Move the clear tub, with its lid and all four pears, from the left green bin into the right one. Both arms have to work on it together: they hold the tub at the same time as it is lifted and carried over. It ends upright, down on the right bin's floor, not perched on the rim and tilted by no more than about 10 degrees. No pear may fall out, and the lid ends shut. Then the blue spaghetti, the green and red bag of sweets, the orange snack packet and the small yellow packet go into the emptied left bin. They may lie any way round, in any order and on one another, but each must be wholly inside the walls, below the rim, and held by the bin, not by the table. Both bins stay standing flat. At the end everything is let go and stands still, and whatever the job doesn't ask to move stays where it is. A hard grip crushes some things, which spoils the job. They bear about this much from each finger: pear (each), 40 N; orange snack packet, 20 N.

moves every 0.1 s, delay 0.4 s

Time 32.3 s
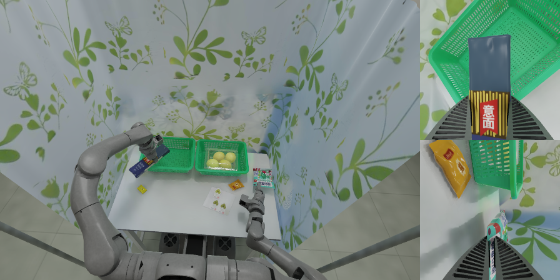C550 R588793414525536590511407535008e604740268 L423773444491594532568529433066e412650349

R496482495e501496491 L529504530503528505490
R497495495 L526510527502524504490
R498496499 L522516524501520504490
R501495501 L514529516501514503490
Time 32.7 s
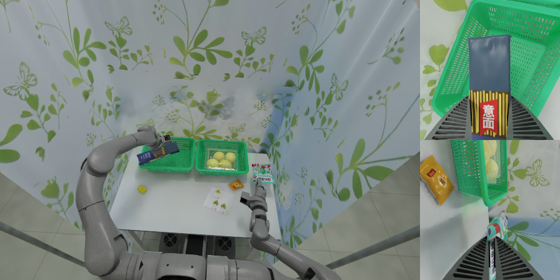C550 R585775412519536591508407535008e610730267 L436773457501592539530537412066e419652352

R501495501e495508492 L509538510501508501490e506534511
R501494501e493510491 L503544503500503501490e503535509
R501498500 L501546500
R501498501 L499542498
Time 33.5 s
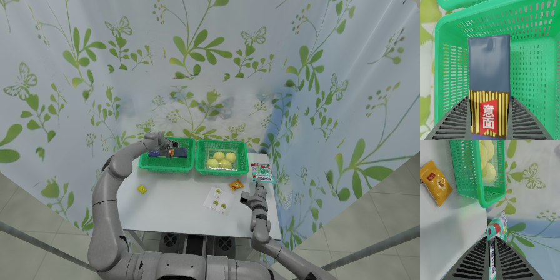C550 R583774410519537591508407536008e609731264 L445792468508591541500541409066e427671359

L502507501
L502503501
L502501501
L502500501
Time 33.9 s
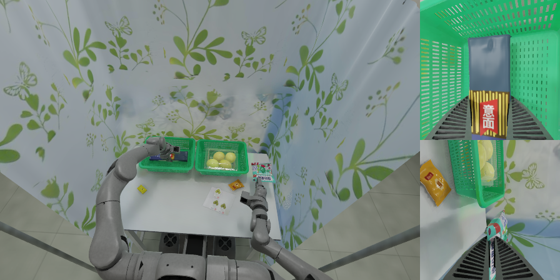C550 R583774411519537591508407536008e608733263 L445802467508591541500541409066e429678360

L502500501
hold
hold
hold
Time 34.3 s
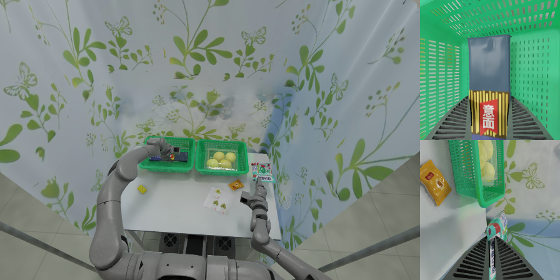C550 R583774411519537591508407536008e608733262 L445803467508591541500541409066e430679361

hold
hold
R492500501500498500493 L500499500500501500515
R483500502 L500498500500501500515
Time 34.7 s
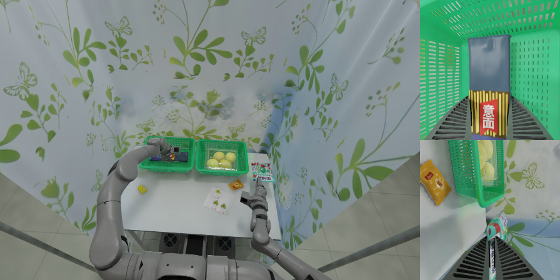C550 R583774411519536591508407536008e607734262 L446803467508591541499541409066e430679361

R465500505499495500493 L499497500499500500523
R455491511501493500493 L498496499499500500512
R445487515502492500493e487520526 L500489497500500500506
R439488516501492501493e480526528 L500483494
R435487518501492502493 L496469491
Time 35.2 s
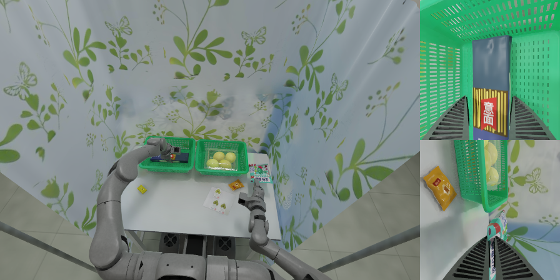C550 R578776410516539591507408538008e607735264 L446803468508591541499541409080e430679361

R435487518502491501493 L496459488
R434487518501491501493 L495451485499498499500
R433490517500491501493 L493449482499497499500
R432489518500491501493e463523528 L487458476496492499496
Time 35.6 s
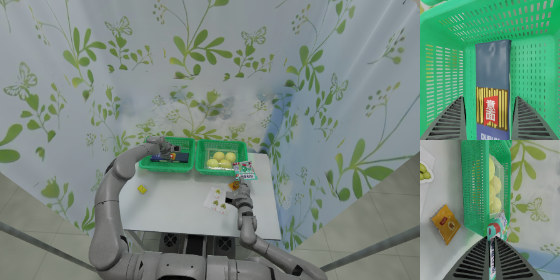C550 R555777414505540591502408540007e602742273 L446797466509591540498541409088e427673360

R431490518499491501493e460521528 L482469471493487498500
R429494516497490502493 L475484466490481496490e484485489
R430491518497491502493 L471495462488477495493e484494492
R431490520497491502493 L467502460488475495491
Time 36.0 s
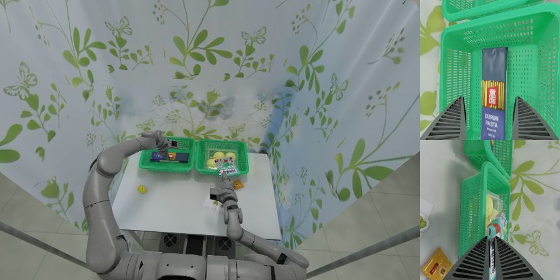C550 R529775420494541591497409541007e592751286 L445780460508592539501539408088e420658355

R430489520497491502493 L466503462489474495495
R430490519496491501494 L464502466491473495489
R430491518496491501494 L462501470493472496492
R430490518496490501494 L460501471495472496500
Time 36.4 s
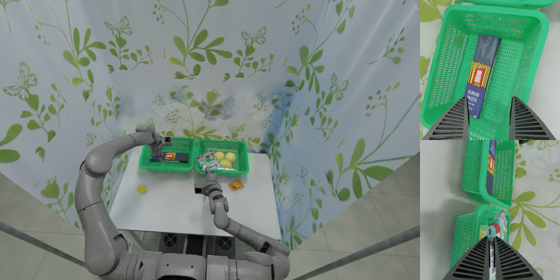C550 R503775428482546587493411545007e577756299 L435774447504596527529525408075e414652351

R429492517496490501494 L459501471495472496500
R431492517496491501494e452484527 L459502470495472496492
R432492516495492501494 L459502471495472496492
R437494515494493501494 L462504471494474497500
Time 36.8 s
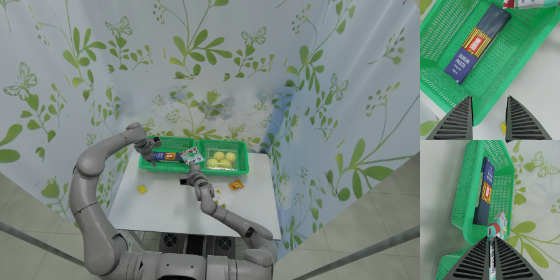C550 R477773436471551581489414550007e560755314 L420775435502599517563512423061e408652349

R441494516495494501494 L466504474495476497500
R449498515494495501494 L477503480497483497500
R454501513494496500494 L483503485497489498500e499497498
R465506510495498499494 L493502492498495499500e507494502
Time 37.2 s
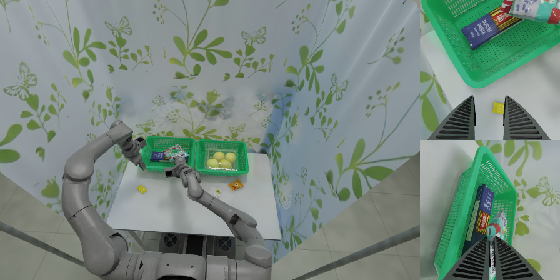C550 R452774444462557573483418555007e543748325 L404775425501599512588504453053e400653345

R473511507495498499494 L500496503
R484515504496499499494 L504497502
R491515503498499499494 L502500499
R495513501 L501500498e508493502
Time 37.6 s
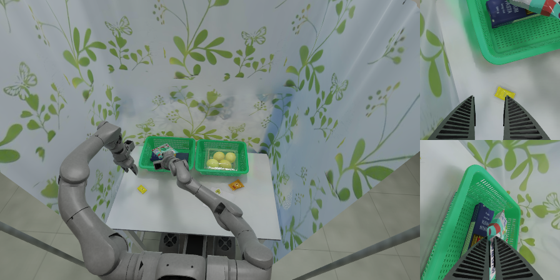C550 R432778451459564565480424562007e525737332 L394777418501600507596500473053e397654344

R496510500499500500494 Le510492503
R497506500e501495505 L504495505
R497502499e504496506
R502498503 L498502497
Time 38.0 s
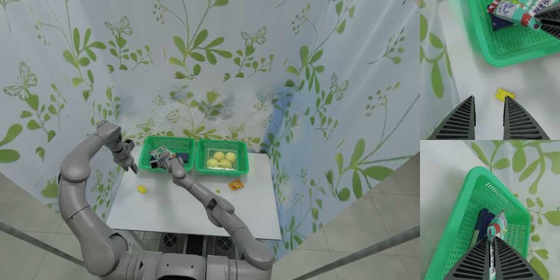C550 R429785452459567562478427565007e518732333 L393777417502600506597500474053e399653344

R502499503 L498502497
R500498501
R499498500
R499498500
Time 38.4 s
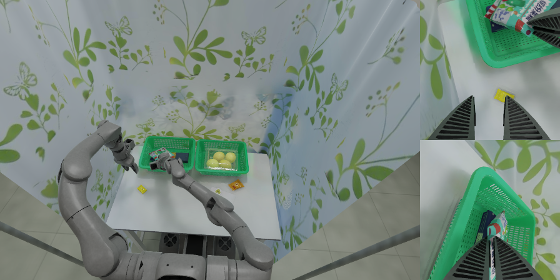C550 R428787452459568561478428565007e518731333 L395775419502600508596500473053e400651344

R499498500
hold
hold
hold
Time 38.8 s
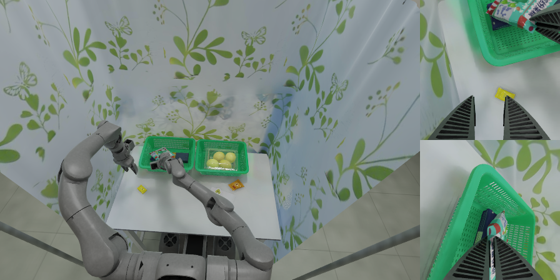C550 R428787452459568561478427565006e518731334 L394776419502600508596500473053e400651344

R500499500500500500516
R500499500500500500516
R501498498500500500513
R503497497
R506495494 Le509495503
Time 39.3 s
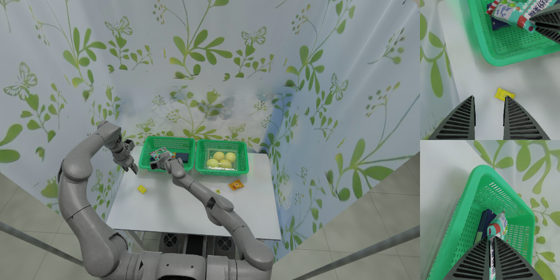C550 R428787452459568561478427565008e518730334 L394776419502600508596500473053e401651344

R508494492 Le511494503
R515488489500501501506 L502496505
R521484486500502502506e533514505
R533484485500504503500e542518502 L497501498
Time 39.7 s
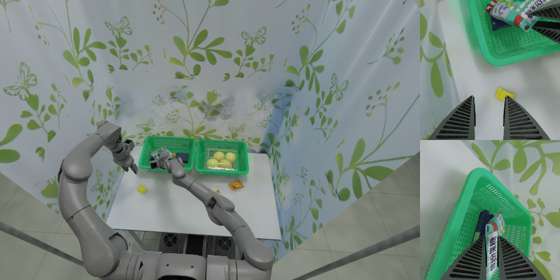C550 R428784451459567562478427565020e520731334 L394776418502600507596500473053e401651345

R542484485501505504500 L497501498
R552489482505507504500
R560496479507508503500 Le508496502
R565505474507509502500 Le508496502
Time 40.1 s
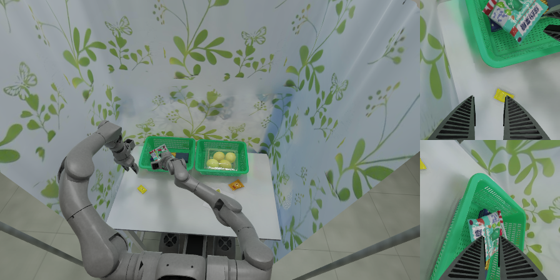C550 R433777446458566562481426565025e530736334 L395776419502600508596500473053e403650345

R568508472508510502500 L502497504
R569508471506510501500 L503504497500502500500
R569507471505510501500 L503509492500505500500
R569504472504510501500 L506516487500511500512
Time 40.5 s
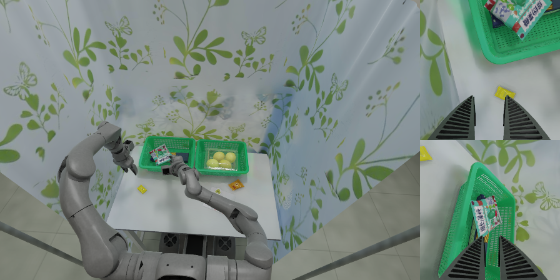C550 R456770437462556573492419558025e551747326 L394776419502600507596500473053e404649345

R568505471503510501500 L508522482500515500512
R568504472503510501500 L514527478500518499517
R568504472503510500500e533506443 L516529476500519498512
R569502473503510500500e530504438 L515529478500516498514e481509490
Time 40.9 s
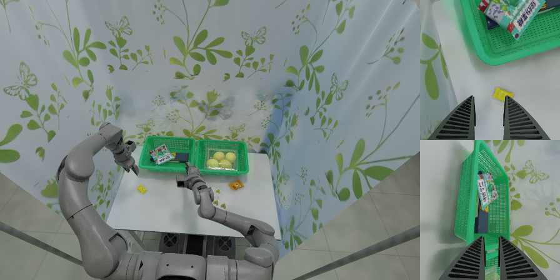C550 R479769427470548582500414551025e568753313 L396778417502600508594501467055e403649344

R564510467501508501500 L512529481500514499510e483512494
R565506468501508500500 L508531486499508499505
R567507468500508499500e532481439 L506530491498504499500
R566505470500508499500e530475436 L503527497
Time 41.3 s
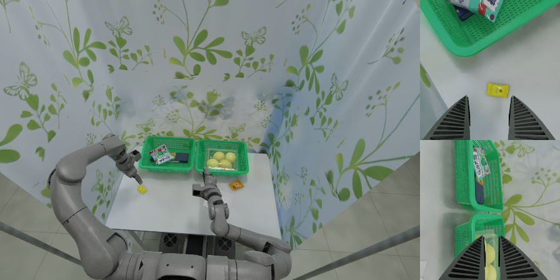C550 R506767417482542589509411544025e583754295 L401788410504600508583501444075e397649341

R559513463498506500500 L501525499
R560510465498505499500 L500519498e501513507
R559512463497505499500 L499514497e500509504
R553516463496504499500e501462425 L496510493
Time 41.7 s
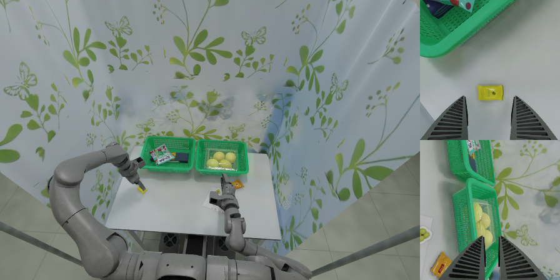C550 R533764406493537593515408537025e595748272 L404798408506599508576501436082e394654341

R551518463496505500500e489467425 L497506493
R539521469495504501500 L498504495
R526518478496503501500 L498504495
R512509489 L498504495
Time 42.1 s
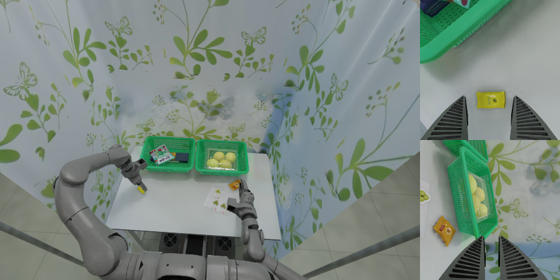C550 R558760397502533594518407532025e603734250 L405803409506599508576501435082e395658344

R504507495 L500502497
R501503498 L501501498
R501502499
R500502499
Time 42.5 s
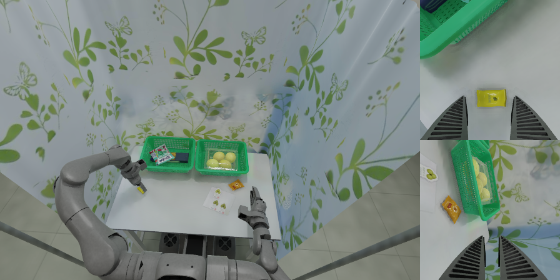C550 R572764387506536593521408534025e599726231 L404804408506600508576501435082e395659344

R500502499
R500502499
hold
hold
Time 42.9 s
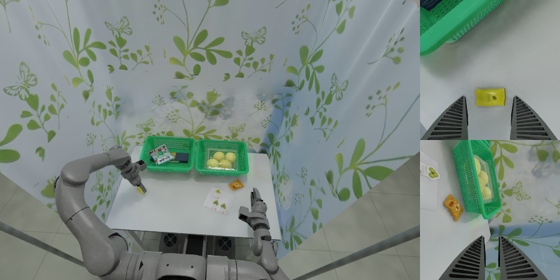C550 R572764387506536593521408534025e599726230 L404804408506600507576500435082e395659344

hold
L500502500
L501504500
L501505500
L500505500
L500505501
L501505501
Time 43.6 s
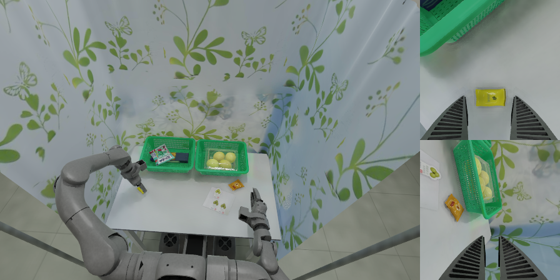C550 R572764386506537593521408535025e599726230 L404805408506600507576500435082e395659345

L501505501
L501504501
L501504501
L501504501
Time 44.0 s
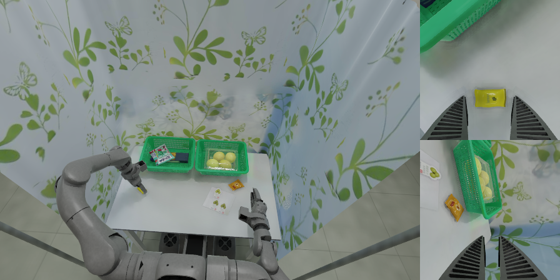C550 R572764386506537593521408535025e599726230 L404807408506600507576500435082e396660345

L501503501
L501502501
L501502501
L501502501
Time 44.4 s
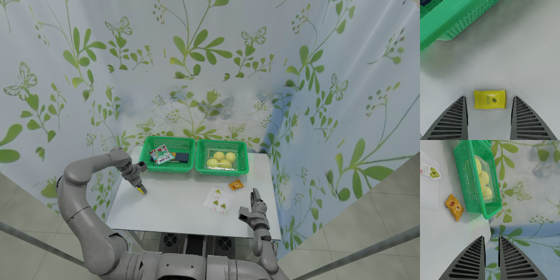C550 R572764386506537593521408535025e599726230 L404808408506600507576500435082e396661346

L501502501
L501502501
L501502501
hold
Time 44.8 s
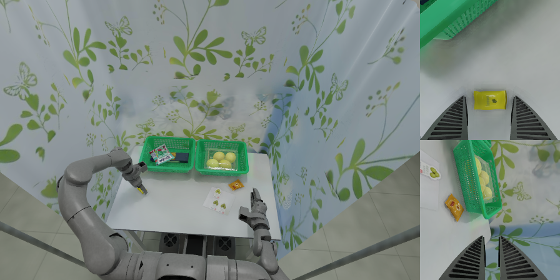C550 R572764386506537593521408535025e599726230 L404809408506600507576500435082e396662346

L501501501
L501502501
L501502501
hold
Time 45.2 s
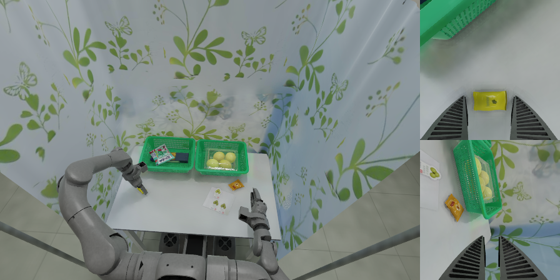C550 R572764386506537593521408535025e599726230 L404810408506600507576500435082e396662346

L500501500
L500502500
L500502500
hold
L500501500
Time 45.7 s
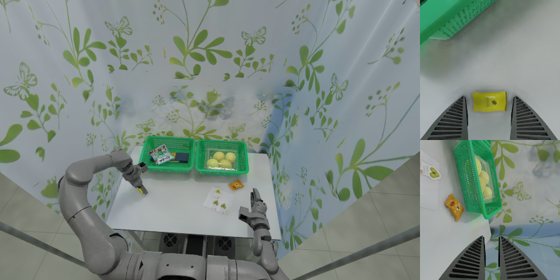C550 R572764386506537593521408535025e599726230 L404810408506600507576500435082e396663346

L500500500
hold
L500499499
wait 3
L500499499
L499498499
L499499499500500500469
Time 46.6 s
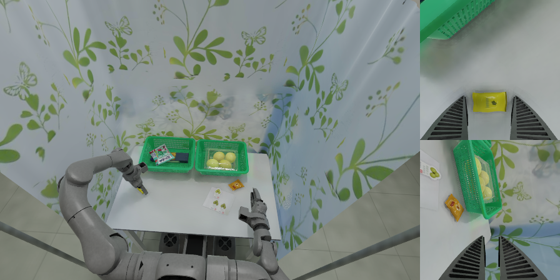C550 R572764386506537593521408535025e599726230 L405810408506600507576500435082e396663346

L499500499500500500469
L499500499500500500487
L499500499500500500495
L499500499500500500495
L499500500500500500495
L499497499500500500505
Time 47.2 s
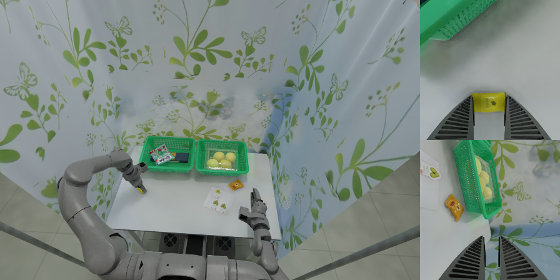C550 R572764386506537593521408535025e599726230 L405810408506600507576500435057e396662346

L500493498
L500486496
L500480496
L500486498
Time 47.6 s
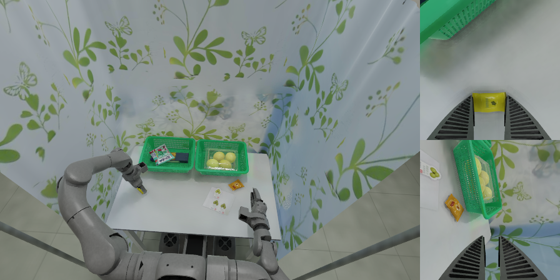C550 R572764386506537593521408535025e599726230 L405810408506600507576500435057e395662346

L500494500
hold
hold
hold
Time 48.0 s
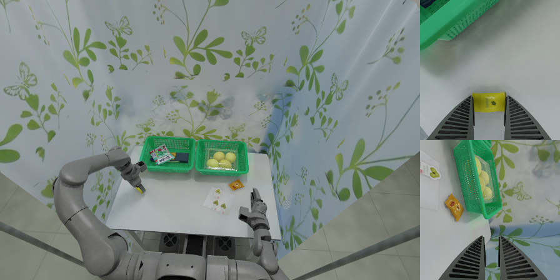C550 R572764386506537593521408535025e599726230 L405804406506600507576500435057e394659344

L500494497
L501489495
L502475494
L503465492
L507454496
L510448498
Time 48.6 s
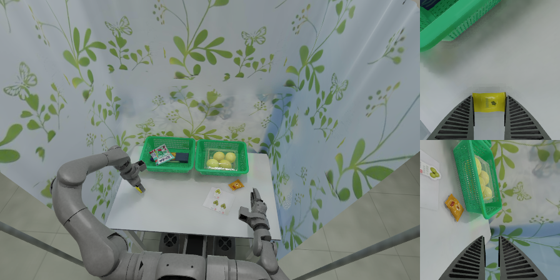C550 R572764386506537593521408535025e599726230 L404802406506600507576500435057e393657342

L519453510501496500500
L526461521502494499500
L533477535504491499500e518498515
L539490543505487499500e524506523
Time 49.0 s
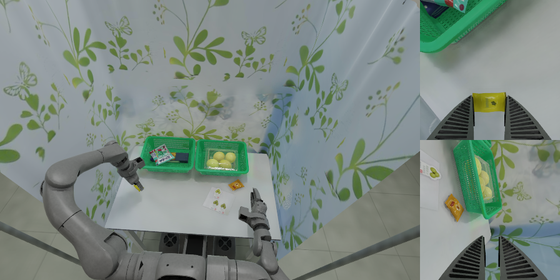C550 R572764386506537593521408535025e599726230 L406786402506600507576500435057e392648337

L542503542504485499500
L544505545504485499500
L546504549505486498500
L547504550505486498500
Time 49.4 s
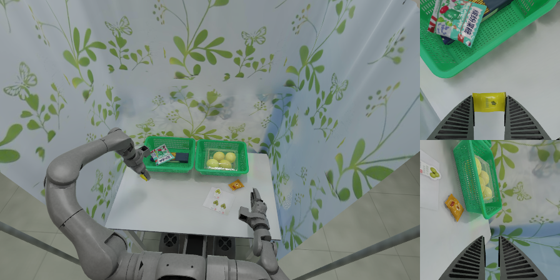C550 R572764386506537593521408535025e599726230 L421774415508599513585501447057e399644339

L546508547505487499500
L545511545505488499500
L538522535503491499500
L531531527502494499500e531538517
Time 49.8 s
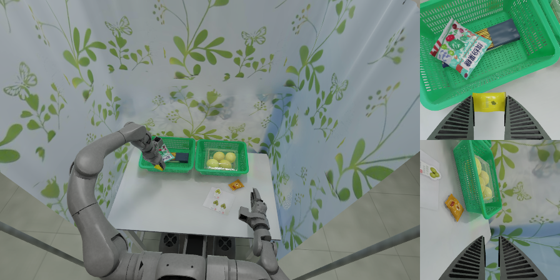C550 R572764386506537593521408535025e599726230 L437774431507598520594500465057e412649348

L521541515e520538513
L510548506
L506545502
L505541501
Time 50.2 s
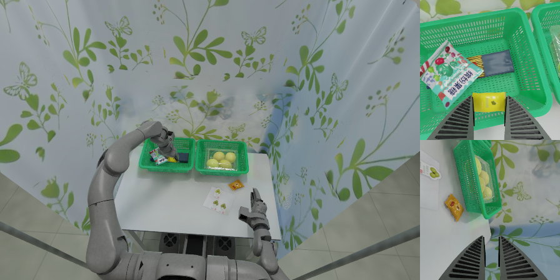C550 R572764386506537593521408535025e599726230 L453778447506596527598500480057e429658356

L502536500
L502531500
L502523500
L502517500
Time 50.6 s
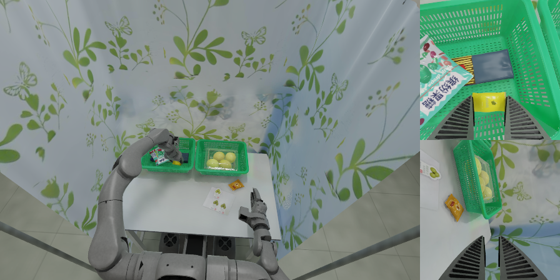C550 R572764386506537593521408535025e599726230 L458796450505596527598500481057e436672360

L501511500
L501507500
L501504501
L501502501
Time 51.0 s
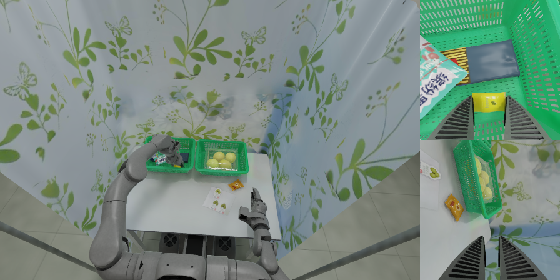C550 R572764386506537593521408535025e599726230 L458805450505596527598500481057e439679361

hold
hold
hold
L501501500500500500514
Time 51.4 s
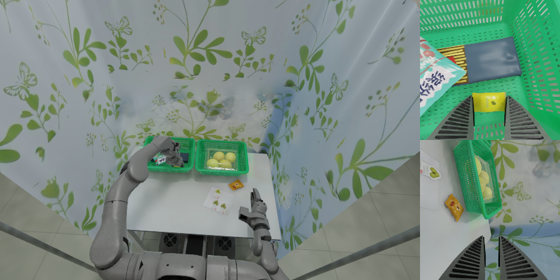C550 R572764386506537593521408535025e599726230 L458807450505596527598500481057e440681361

L500500500500500500514
L500497500500500500510
L500494500
L500485501
L500477501
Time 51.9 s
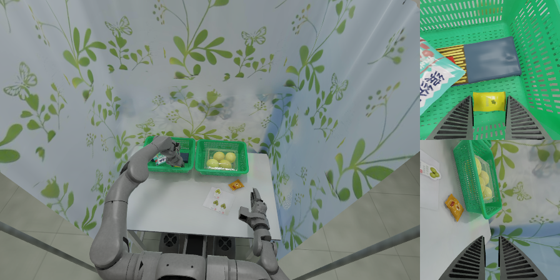C550 R572764386506537593521408535025e599726230 L458807450505596527598500481064e440681361

L500462500
L499450500
L501443498502501499500
L503441494503503499500e465458487
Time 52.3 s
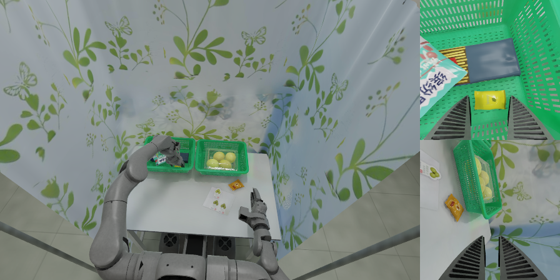C550 R572764386506537593521408535025e599726230 L458803450505596527598500481069e438676360

L512451486506508498510e449459481
L507475487505507498510
L514478482507509497506
L531481474511515496500
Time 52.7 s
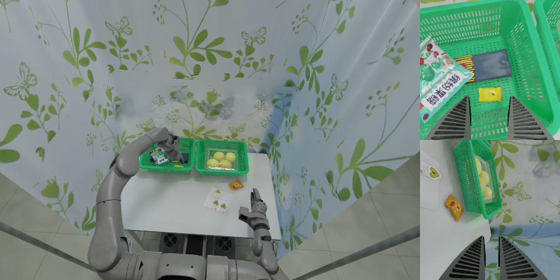C550 R572764386506537593521408535025e599726230 L459783448506596528598500479069e430664358

L546485466513519494500
L555494468511517493500
L561498472509514493500
L566503475508513494500e494518505
